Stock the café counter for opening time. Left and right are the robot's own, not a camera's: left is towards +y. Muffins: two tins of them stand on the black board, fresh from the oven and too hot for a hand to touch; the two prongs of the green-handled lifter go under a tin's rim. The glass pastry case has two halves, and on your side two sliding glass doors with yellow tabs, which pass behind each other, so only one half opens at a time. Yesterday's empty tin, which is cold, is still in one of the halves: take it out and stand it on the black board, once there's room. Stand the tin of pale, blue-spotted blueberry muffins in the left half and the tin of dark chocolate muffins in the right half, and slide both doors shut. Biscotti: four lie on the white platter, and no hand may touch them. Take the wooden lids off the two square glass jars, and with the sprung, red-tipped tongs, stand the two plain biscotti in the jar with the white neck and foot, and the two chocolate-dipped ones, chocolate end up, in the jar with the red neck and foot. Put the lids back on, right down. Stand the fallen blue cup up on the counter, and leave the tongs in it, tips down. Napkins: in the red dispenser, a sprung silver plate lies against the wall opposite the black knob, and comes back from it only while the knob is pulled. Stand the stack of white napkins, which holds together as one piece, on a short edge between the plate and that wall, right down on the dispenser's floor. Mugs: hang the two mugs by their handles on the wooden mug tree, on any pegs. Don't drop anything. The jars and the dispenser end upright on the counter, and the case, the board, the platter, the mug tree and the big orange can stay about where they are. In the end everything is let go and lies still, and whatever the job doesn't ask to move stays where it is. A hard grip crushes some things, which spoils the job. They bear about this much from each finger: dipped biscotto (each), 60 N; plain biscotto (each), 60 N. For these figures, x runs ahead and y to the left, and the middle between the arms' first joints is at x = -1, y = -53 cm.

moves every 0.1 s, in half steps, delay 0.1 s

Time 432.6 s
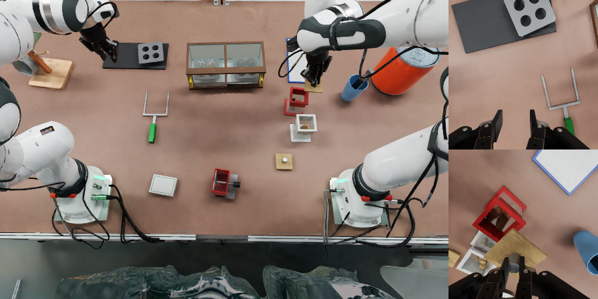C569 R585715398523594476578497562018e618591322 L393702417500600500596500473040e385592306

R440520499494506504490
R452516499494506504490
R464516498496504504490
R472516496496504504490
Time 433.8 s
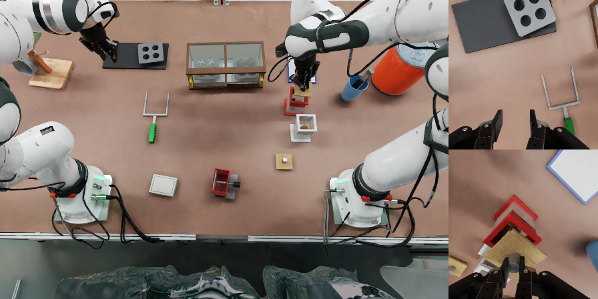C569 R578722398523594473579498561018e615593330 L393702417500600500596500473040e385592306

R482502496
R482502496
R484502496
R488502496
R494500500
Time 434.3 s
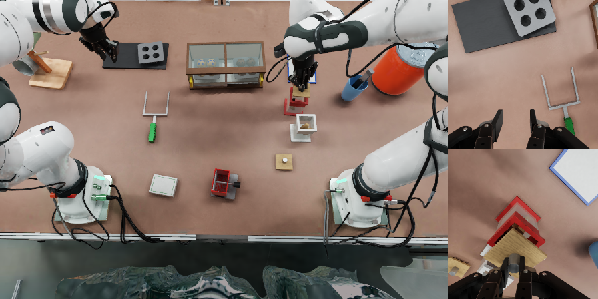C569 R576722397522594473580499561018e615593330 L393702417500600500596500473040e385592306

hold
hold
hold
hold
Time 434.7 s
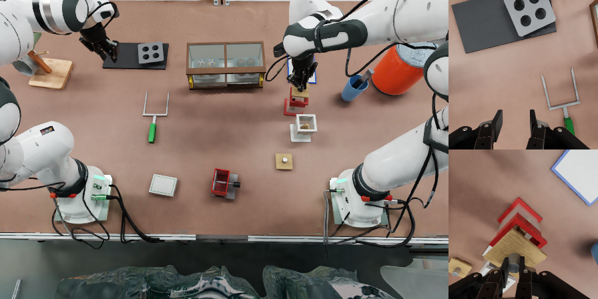C569 R576722398521594473580499560018e615593330 L393702417500600500596500473040e385592306

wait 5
R504506496500498502490
R506514496
R508522494502500504490
R510526492
R510524492
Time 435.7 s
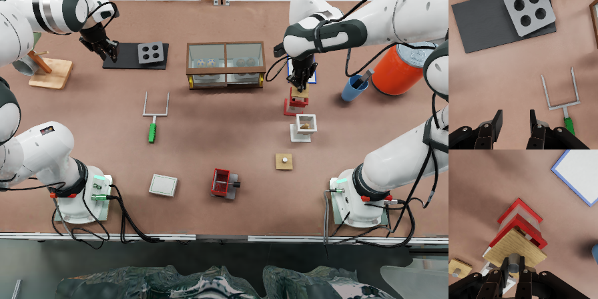C569 R576723398520594473580500559018e615593330 L393702417500600500596500473040e385592306

R512522492502498504490
R510520492
R510520492502498506490
R510516492
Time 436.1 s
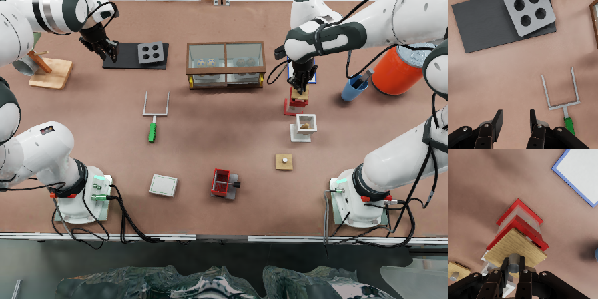C569 R577726397519594473581500559018e615593331 L393702417500600500596500473040e385592306

R510510494
R508506496
R506504496
R506504496
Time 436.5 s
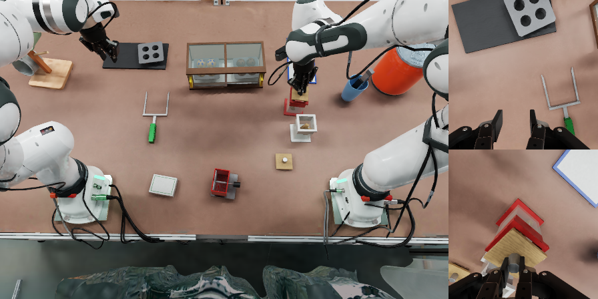C569 R577727397518595473581501559018e615593331 L393702417500600500596500473040e385592306

R506504496
R506502496
R506500496
R506498498
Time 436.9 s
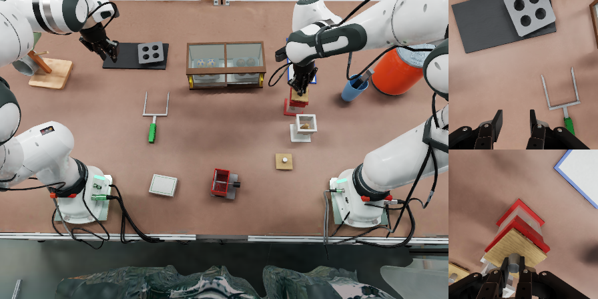C569 R577728396518595474580502560018e615593331 L393702417500600500596500473040e385592306

R506496498
R504498500
R502502498
hold
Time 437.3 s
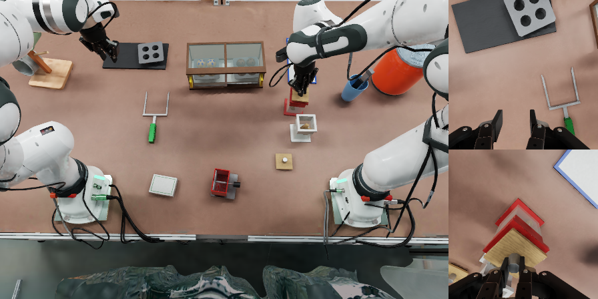C569 R578729396517595474580502560018e615593331 L393702417500600500596500473040e385592306

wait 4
R500500500
R500504500
R500508500
R500510500
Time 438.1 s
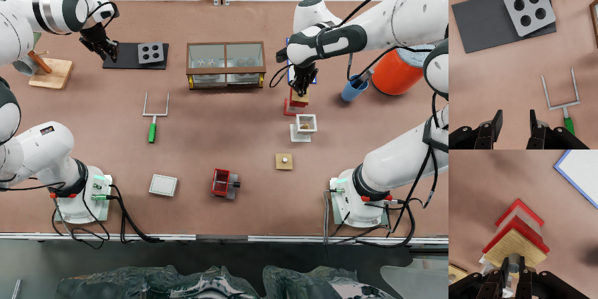C569 R578729396517595474580502560018e615593331 L393702417500600500596500473040e385592306

R500514500
R500518500
R500516498
R500514500
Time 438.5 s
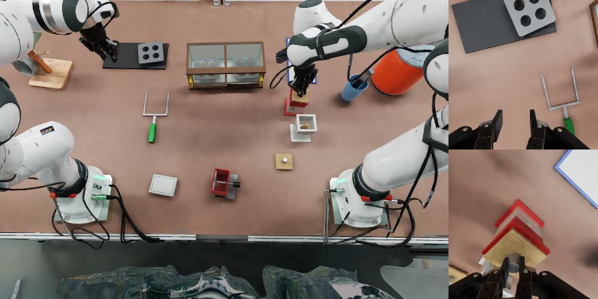C569 R578730396517595475580502560018e615593331 L393702417500600500596500473040e385592306

R500514500
R500514500
R500514500
R500514500
R500514500
R500514500
R500508500
R500504500
R500498498
R500494498
R500490498
R500484498
R500480498
R500474498500500500490
R500474498
R500474498
R500474498
R500474498
R500476498
R500480498
R498486500
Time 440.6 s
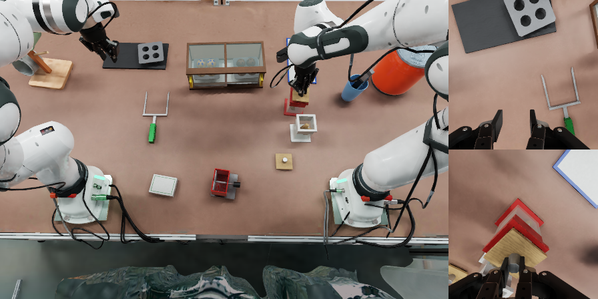C569 R578728396517595475580501560018e615593330 L393702417500600500596500473040e385592306

R498494500
hold
R498506500
R498506500
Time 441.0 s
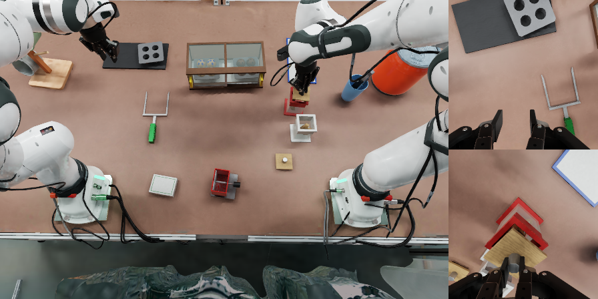C569 R578726396517595475580502560018e616592328 L393702417500600500596500473040e385592306

R498506500
R498506500
R498506502
R500506502
R500506502
R500506502
R500506502
R498506502
R498504502
R498502502
R498500504
R498500504
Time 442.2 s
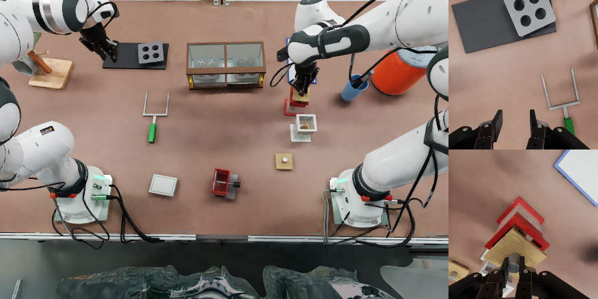C569 R578727396517595474580502560018e616593329 L393702417500600500596500473040e385592306

R498500504
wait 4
R500504502
R500508502
R502510502500500498490
R502512500
R502510500
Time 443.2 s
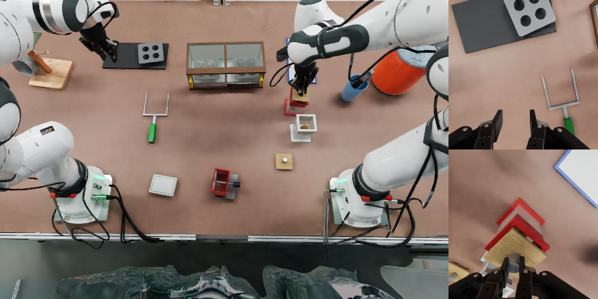C569 R577728396517595474580502560018e615593329 L393702417500600500596500473040e385592306

R502506502
R504502502
R504502502
R504502502
R504502502
R504502502
R504502502
R504502502
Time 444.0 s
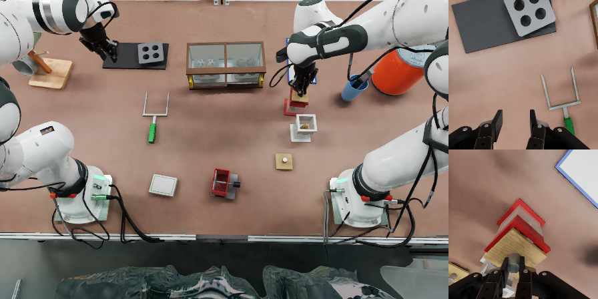C569 R577729396517595474580502560018e615593330 L393702417500600500596500473040e385592306

hold
hold
R500500500
R500504500
